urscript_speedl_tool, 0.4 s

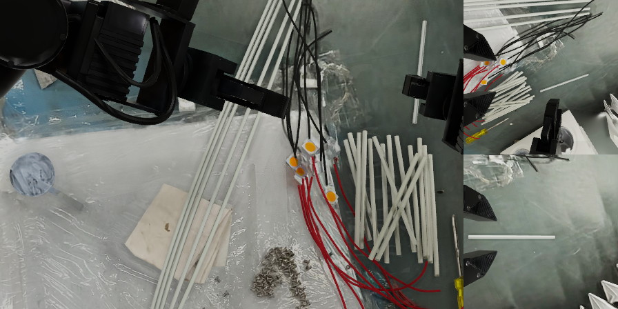R 286 825 347, 8 88 47, 99 0 -17, 40. L 45 727 284, 63 77 7, 70 -54 -46, 41. Camera 900, 0 96 29, 100 0 0

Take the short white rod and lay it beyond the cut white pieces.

speedl(in_tool([0.003, 0.003, -0.002, 0.00, 0.00, 0.00]), a=5) # right
rq_move(154) # right
speedl(in_tool([0.000, 0.000, 0.000, 0.00, 0.00, 0.00]), a=5) # left
rq_move(153) # left
